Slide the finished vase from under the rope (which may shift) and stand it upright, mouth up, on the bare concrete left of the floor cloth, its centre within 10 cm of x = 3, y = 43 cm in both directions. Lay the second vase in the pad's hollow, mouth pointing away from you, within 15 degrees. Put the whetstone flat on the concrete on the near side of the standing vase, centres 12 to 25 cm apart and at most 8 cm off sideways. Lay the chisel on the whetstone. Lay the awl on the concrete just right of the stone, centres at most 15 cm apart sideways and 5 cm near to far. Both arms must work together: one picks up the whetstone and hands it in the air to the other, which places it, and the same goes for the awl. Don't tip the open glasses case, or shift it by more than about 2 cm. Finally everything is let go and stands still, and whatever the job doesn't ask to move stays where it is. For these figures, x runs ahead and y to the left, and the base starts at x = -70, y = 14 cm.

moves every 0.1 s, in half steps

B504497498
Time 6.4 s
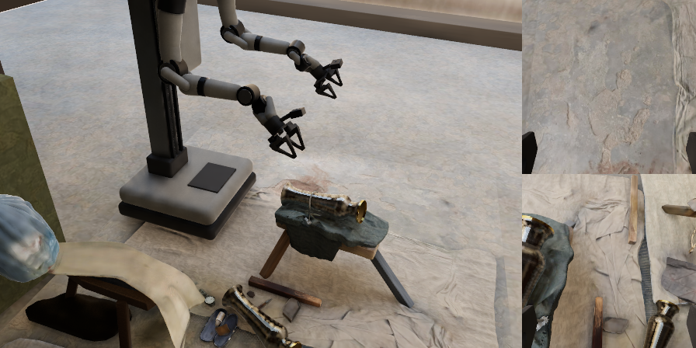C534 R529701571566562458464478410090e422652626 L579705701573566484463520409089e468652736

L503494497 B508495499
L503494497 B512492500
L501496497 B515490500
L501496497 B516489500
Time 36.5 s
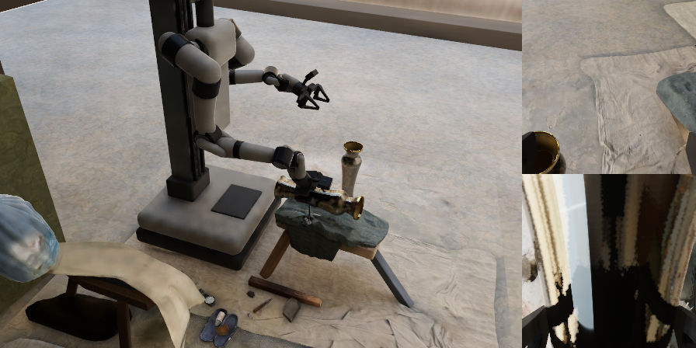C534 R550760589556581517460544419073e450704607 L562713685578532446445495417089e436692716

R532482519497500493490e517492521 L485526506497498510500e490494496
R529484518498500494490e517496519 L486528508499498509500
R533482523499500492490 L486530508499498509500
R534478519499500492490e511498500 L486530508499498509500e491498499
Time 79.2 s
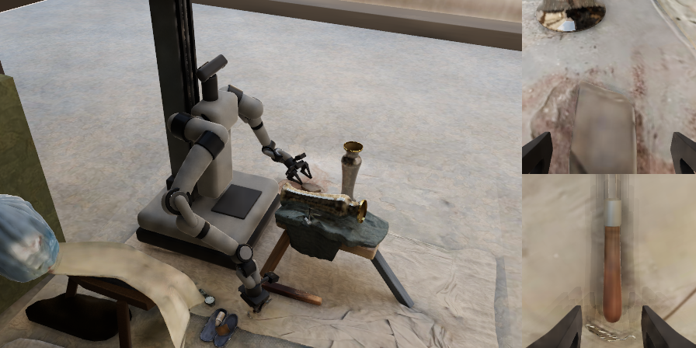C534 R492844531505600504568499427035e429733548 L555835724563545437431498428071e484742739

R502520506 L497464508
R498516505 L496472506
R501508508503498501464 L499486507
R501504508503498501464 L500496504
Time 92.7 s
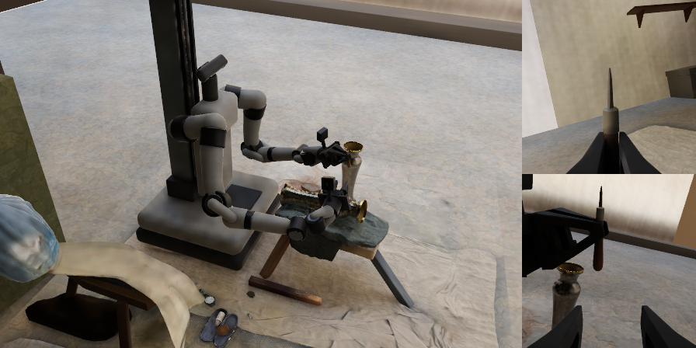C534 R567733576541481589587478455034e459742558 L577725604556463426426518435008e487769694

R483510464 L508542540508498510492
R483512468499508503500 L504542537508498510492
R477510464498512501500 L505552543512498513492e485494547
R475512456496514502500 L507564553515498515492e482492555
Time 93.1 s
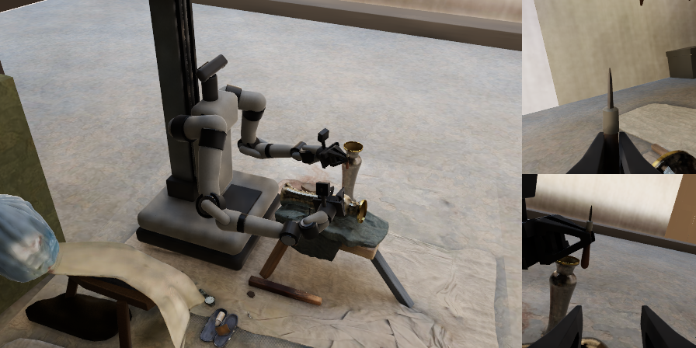C534 R563736570546482587585478451034e455742556 L579734613559473424425517436008e483769701

R484510466499512503500e472492484 L504550537512498513492
R486506471499512503500e470492484 L504544535509498511492
R482508473496514502500 L502550542510498513492
R479510470496516502500 L507560553512496514492
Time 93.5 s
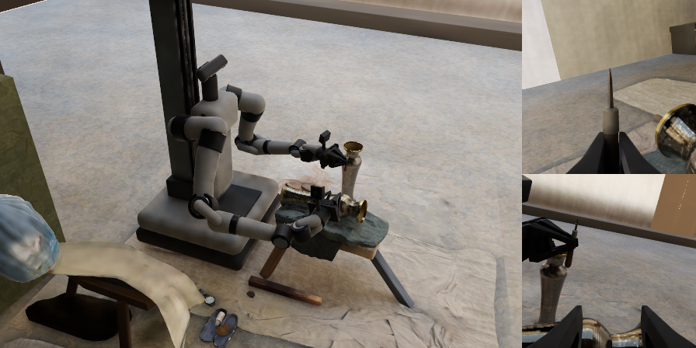C534 R560737565553484583581479445034e449742554 L580743622563483424425516435008e480767708

R484510472497512503500 L501548534509500511492e488490535
R485508474496512502500 L501544534509500511492e494488537
R483504470498514501500 L506552547512498513492
R480506467496516502500 L508562555514496514492
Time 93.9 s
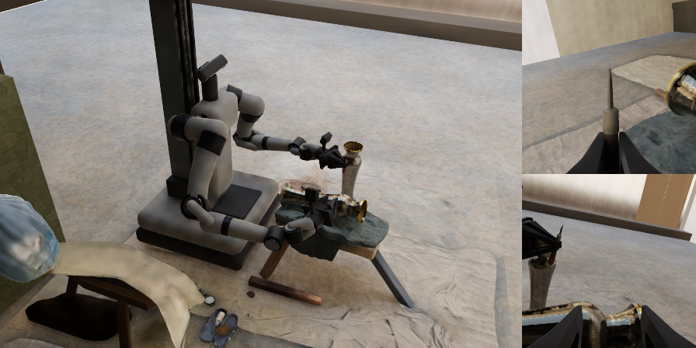C534 R557739561560487579576479439034e443741552 L582752630564494424425514435008e477765714

R484508476497512503500 L501548534509498511492
R484506476498512501500 L499546535510498513492
R483506470498516501500 L500554543513498516492
R480510467496516502500 L500562552516498517492e487482538
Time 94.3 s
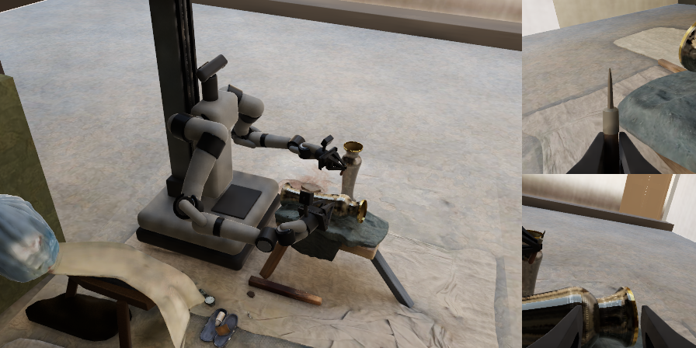C534 R554740556567489574571479433034e437741551 L582761639566506425425512435008e474764719

R484508476496510502500 L497544534509500511492e493484531
R484504476496512502500 L495546536512498513492
R482502473496516502500 L493556546515496515492
R479508470497516503500 L492564553517496519492
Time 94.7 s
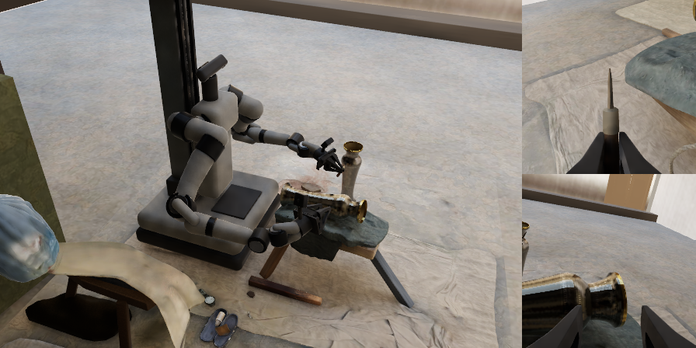C534 R551741553572491569566478428035e432740550 L582769646566516427425511435008e472761723

R485510478499510503500 L490546534511498515492
R484508476498512501500 L488544535512498514492
R482504471496516502500 L483552544517498519492e491480530
R478508468494516502500 L480560551517498521492e492476533
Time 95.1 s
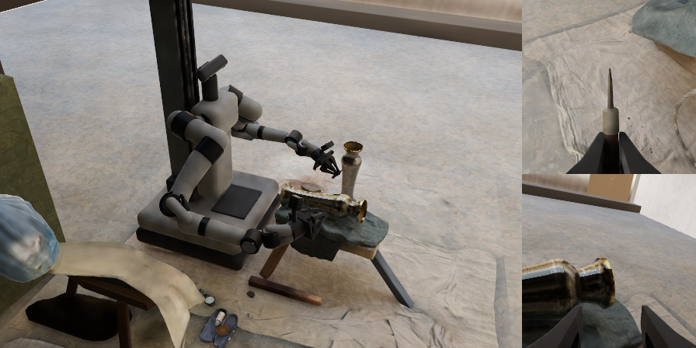C534 R547743547579494561558477422035e426739550 L580780656564533431425508434008e470758728

R478512468497516503500 L476558547519498520492
R477512466497518503500 L472560548521496524492
R478510472497516503500 L471550540517496521492
R478512472497516503500 L470546538517498519492
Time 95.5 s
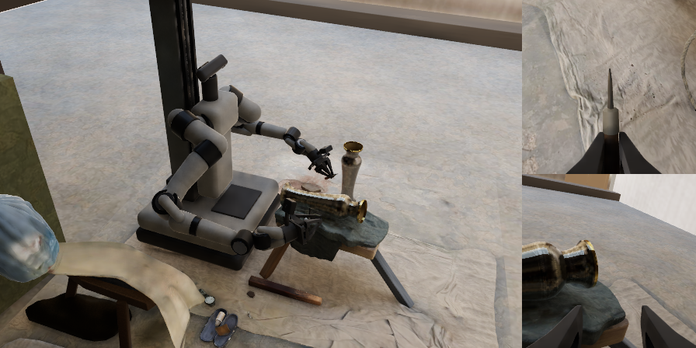C534 R543745541586497552549477416035e420738551 L575790665560551438426506433008e468755732

R476512469495518504500 L467552542520498522492
R478512472497516503500e474508511 L470546538517498521492
R479514474497514503500e476510514 L469544536517498521492
R479518470497518503500 L467548542520496522492
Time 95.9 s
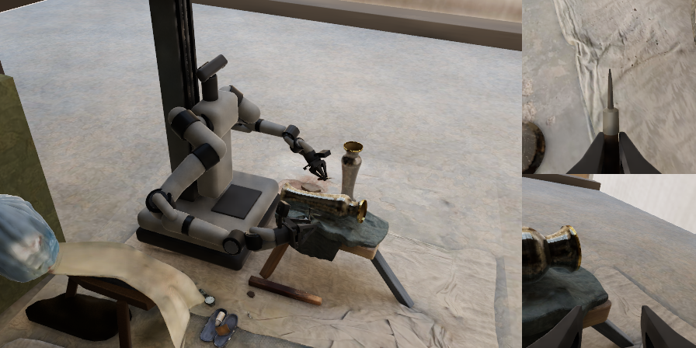C534 R539746536590499544542475413035e415738552 L570798672554565446427504432008e467752734

R480516472497516503500 L470544538517496519492
R479518474496516506500 L470544538517498519492e508480519
R478516468496518506500 L469548545520496522492e515476520
R480516473495516504500 L475544545518496518492
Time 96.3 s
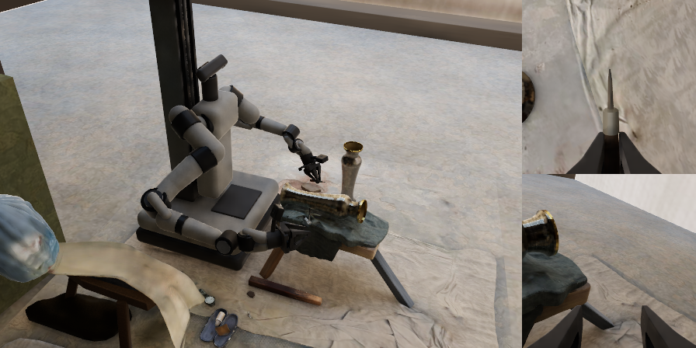C534 R535748529595501531530473408035e410739555 L563808680542580457428501431008e469749738

R480518473496516506500 L476546547518496518492
R477514470496516506500 L470552549522496521492
R480512472495516504500 L472546542519496520492
R481516475497516503500 L479546539515496515492
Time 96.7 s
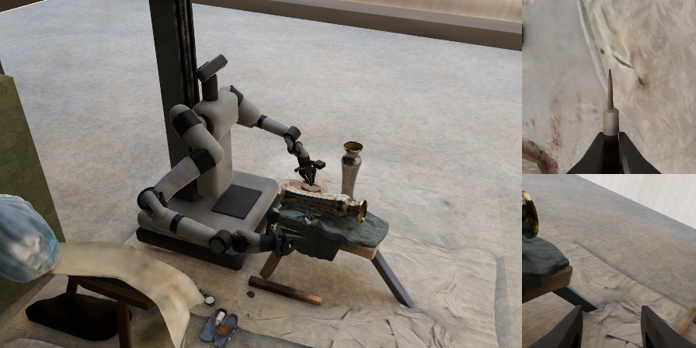C534 R531750525597504522522472407035e407740557 L557817688532589467429499429008e471747739

R480514473497516503500 L487550542516496513492
R479512470495516504500 L480560547517496515492
R486510482497510503500 L491534532512498508492
R486510482497510503500 L502536527507500501492
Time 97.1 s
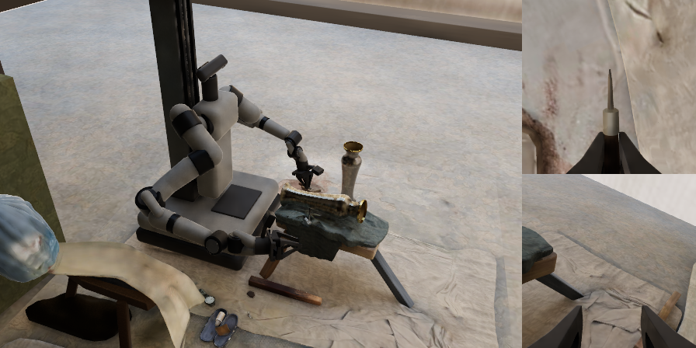C534 R528753520599506513514471405035e404742560 L553827695523594475431497428008e474746739

R484508476495514504500 L506554526
R482508473495514504500e493520520 L500564530505498502492
R486510482497510503500e495522519 L498546522
R486506482498510501500 L512530513
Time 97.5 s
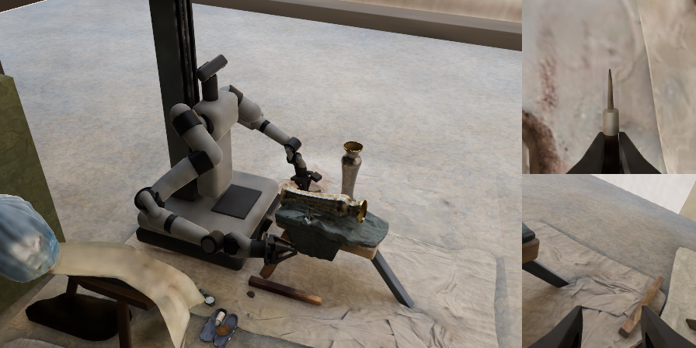C534 R525755516600508504507469405035e402744563 L552838700521595478431499427008e476746738

R489500485496508502500 L511528511
R492502486496508502500 L502530510
R491506489498508501500 L502524506
R492506490499506503500 L503516503
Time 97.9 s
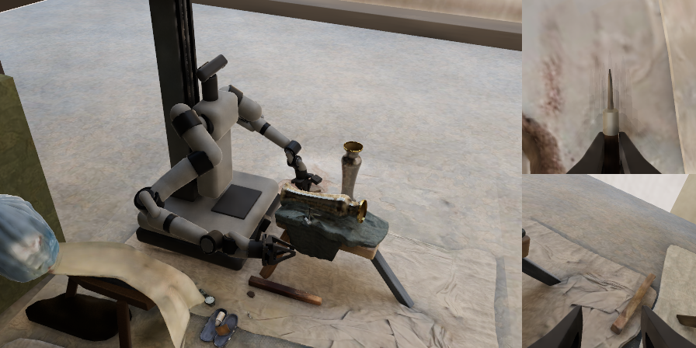C534 R523755514600508500503468405035e402745564 L553843702522595478431499427008e477748737

R494502490 L503514503
R495500487496506502500e503516512 L503514501
R493502488496506502500e502518514 L500516500
R494502490498506501500 L504516498
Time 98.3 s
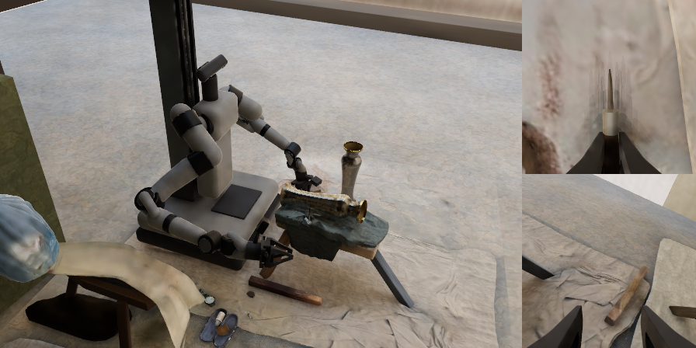C534 R522756512600509496500468405035e402747566 L553846702522595478431499427008e478749736

R498498494 L502512499
R498498494 L502504499500500500524
R498498496 L504502498499502498524
R498498496 L502502499499502498519
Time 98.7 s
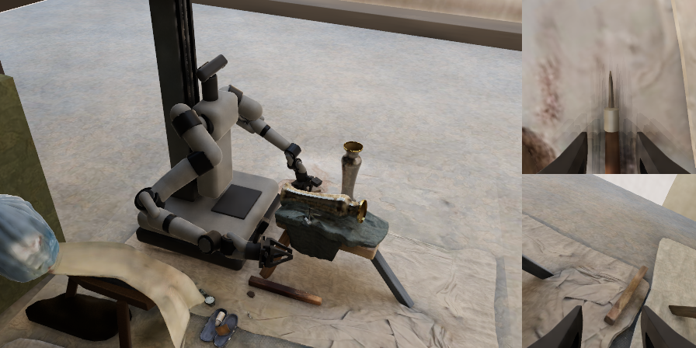C534 R521756512600509496499468405035e402747567 L553847702523595478431500428030e478749736

R498498496
R498498496
hold
hold
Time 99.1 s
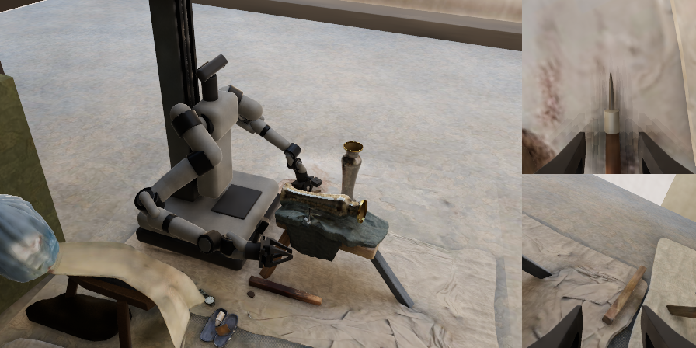C534 R521756512599509496499467406035e401747567 L554847702523595478431500428031e478749736

hold
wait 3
R496486506507498501500 L500478500501498502500
R492472512512496504500 L500456500500496504500
R492464518513494501500 L502436495498494505500
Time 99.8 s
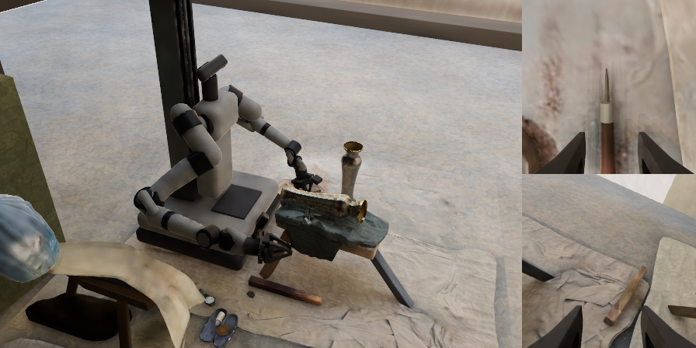C534 R521750512599511497500470405035e401747567 L553841702522595477433498426031e477748737

R491476519516494502500 L501430493498494505500
R489480515516496502500e499516518 L495434489498494505500
R491476515513496501500e501518519 L492440481499492509500
R492472516513496501500 L493440473497492510500
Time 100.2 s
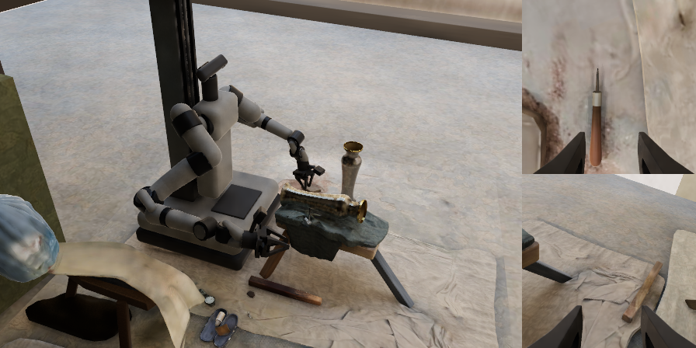C534 R518747515599514500503480402035e400749570 L552828699516596477437492423031e476746739

R493462516513496499500 L502434467496490506500
R499478513508496499500 L511454480498494501500
R496484510509496501500 L508460473499494503500
R493478514512494502500 L502452462499490507500
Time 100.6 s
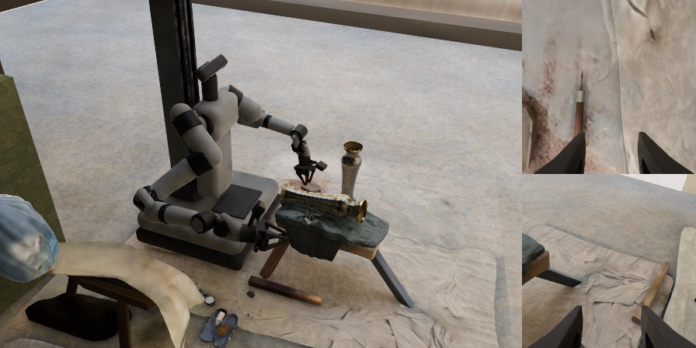C534 R517741517599515502504485401035e399749570 L552819694513596477442489420031e477748737

R494468518513494501500e509510505 L507436448494490507500
R496484512509496501500e509512507 L509458464494494502500
R497478510507496497500 L508466471498494501500
R496478510509496501500 L500464468498492505500e518518475
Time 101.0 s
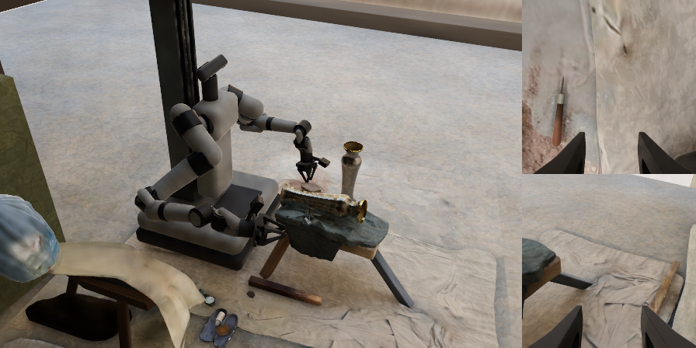C534 R516738518599516505506491401035e400749571 L552811687510596475447484417031e480753731

R497476514509496501500 L502458458495494504500e524518473
R499478513508496499500 L509458468499494503500
R499482513508496499500 L504468472498492505500
R496480510508496499500 L503466471498494505500
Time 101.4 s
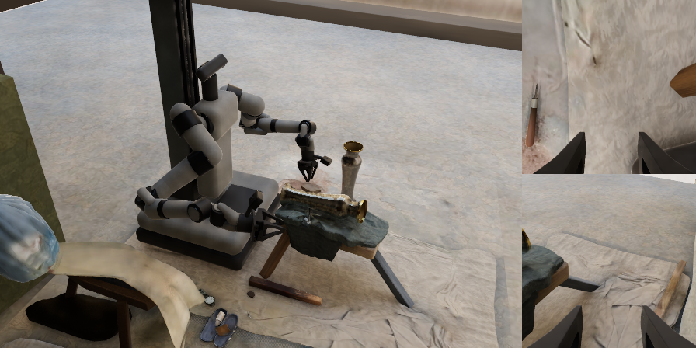C534 R515734520598517506507496400035e400748571 L552804679508596473451480415031e484754727

R496476512509494501500 L502460473500494504500
R498480512509496501500 L505454474499494503500
R497478508506498500500 L504458477497496503500
R497484503 L501468487503494503500
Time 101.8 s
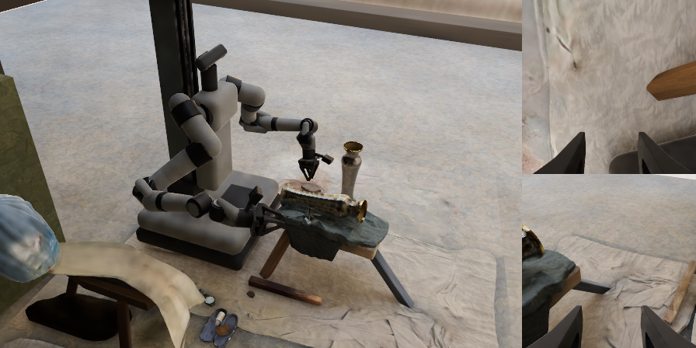C534 R515731523598517509510499400035e399740573 L552799675507595470454477414031e484748722

R497486503e503458518 L503466486503494503500
R496486502506498500500e506458519 L500460478500494504500
R496478500508498499500 L503454475500494504500
R497480499 L505454474499496503500
